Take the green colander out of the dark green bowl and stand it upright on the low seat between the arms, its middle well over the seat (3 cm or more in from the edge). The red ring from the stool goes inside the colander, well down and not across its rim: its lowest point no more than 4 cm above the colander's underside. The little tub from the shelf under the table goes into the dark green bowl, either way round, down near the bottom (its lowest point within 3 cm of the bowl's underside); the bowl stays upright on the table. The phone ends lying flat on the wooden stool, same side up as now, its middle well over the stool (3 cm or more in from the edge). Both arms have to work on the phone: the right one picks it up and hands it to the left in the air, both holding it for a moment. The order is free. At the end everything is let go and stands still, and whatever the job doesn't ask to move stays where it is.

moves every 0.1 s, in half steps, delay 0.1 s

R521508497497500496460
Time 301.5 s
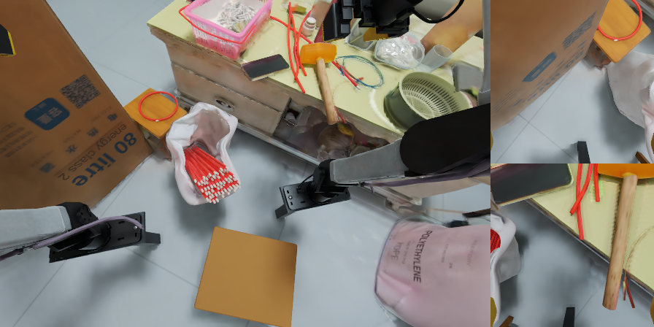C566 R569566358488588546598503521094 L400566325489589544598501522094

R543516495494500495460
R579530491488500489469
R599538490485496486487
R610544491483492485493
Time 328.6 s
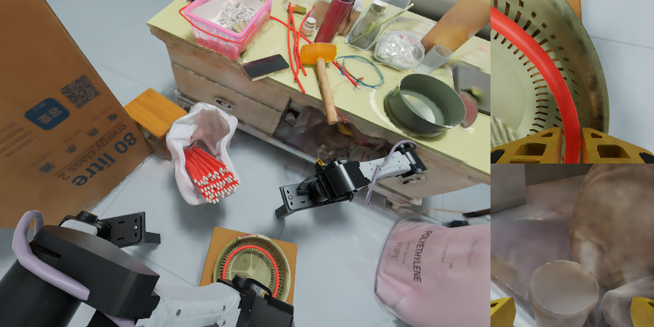C566 R625702351485517597598486517070 L522657211514593467471472408010

R491508513502496505500 L508524506
R486512511501496507500 L505524507
R481516511500498509500 L505518507
R478518509498498508500 L504512509
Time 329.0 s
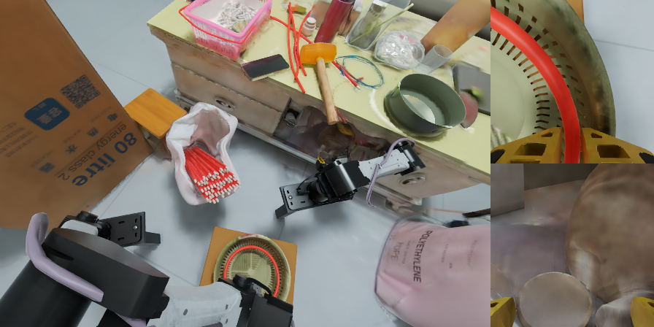C566 R627701354484515597597483519070 L522660210515593467471472409010

R471524508496500512500 L504508509
R476524503497502510500 L505506507
R480524499496502512500 L505506507
R487524495495504511500 L505506507
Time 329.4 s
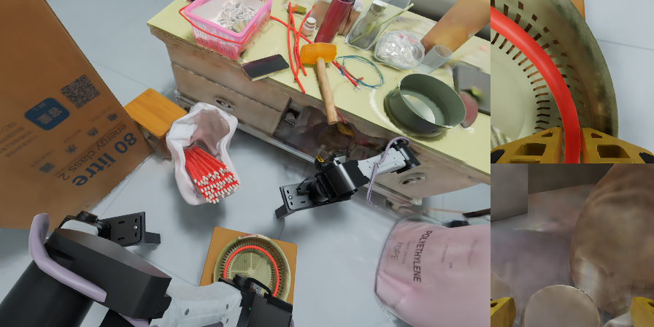C566 R624701355482514597597484520070 L522660210515593467471472409010

R488522496495502509500 L505506507
R488522496495502509500 L508502506
R488522496496502507500 L507500504
R488520496496502507500 L508496502
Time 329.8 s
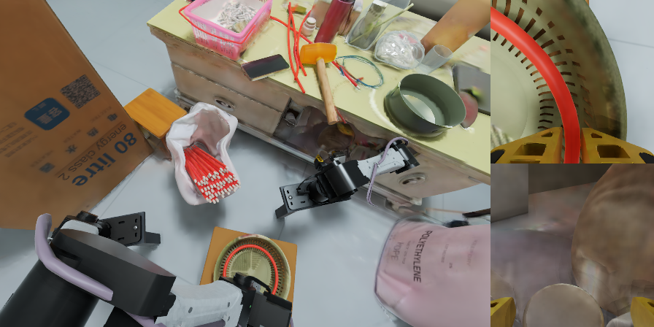C566 R624702355482514597597484520070 L522661211514594467470473409010

R489516495495502509500 L507496499
R493510496497502505500 L507496499
R502498501 L504498500
R504496502
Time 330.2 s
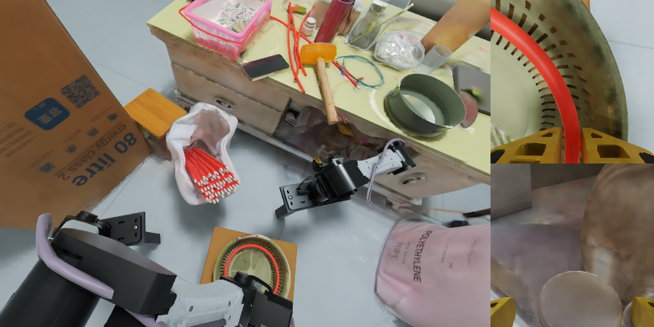C566 R623704354483516597598489519070 L523661211515593467470473409010

hold
hold
hold
R502498501501500498464 L500500500500498500514
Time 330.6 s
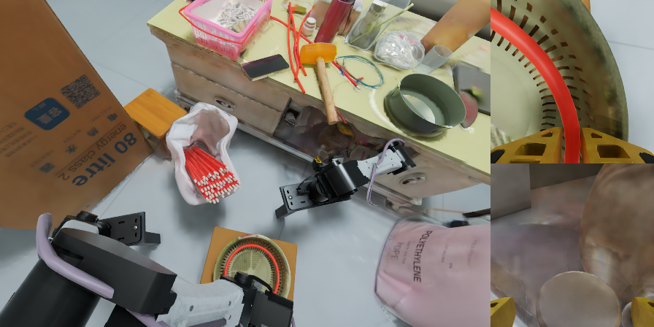C566 R623704354483516597598489519070 L523661211515593467470473409010

R500498500501500498464 L500500500500498500507
R500498500501500498482
R500500500500500500490
R500500500500500500490
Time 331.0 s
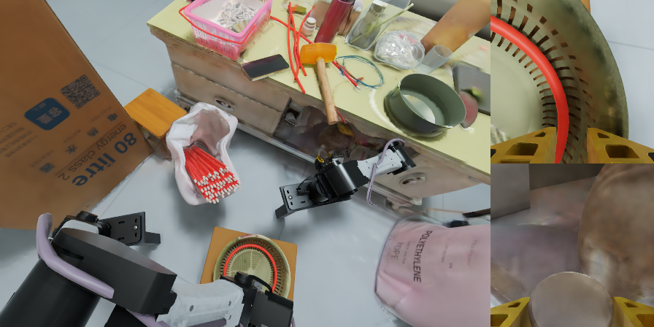C566 R623704355483515597597488519046 L523661211515593467470473409017

R498500499500500500490
hold
R499488488 L494480508
R499476479500502500490 L490460515
R507468459499512497490 L480428521
R521464446498520495490 L477394524
